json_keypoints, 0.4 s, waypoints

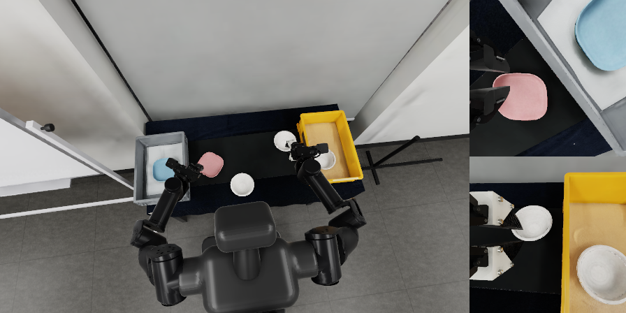R 562 -329 111, 43 1 -90, -90 -2 -43, 26. L 488 185 99, 28 -20 -94, 76 -56 35, 25. Camera 45 17 1477, 35 -2 -94, -11 -99 -2
{"right": {"points": [510.5, -329.9, 219.5, 582.8, -328.3, 121.0, 541.8, -329.3, 101.4]}, "left": {"points": [454.4, 209.7, 211.1, 505.0, 172.6, 106.3, 470.9, 197.8, 90.7]}}

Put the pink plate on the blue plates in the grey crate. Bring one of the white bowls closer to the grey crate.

{"right": {"points": [511.7, -338.6, 217.5, 584.0, -337.2, 119.0, 542.6, -338.0, 99.3]}, "left": {"points": [455.0, 204.4, 205.1, 505.6, 166.7, 100.5, 471.1, 192.5, 84.6]}}
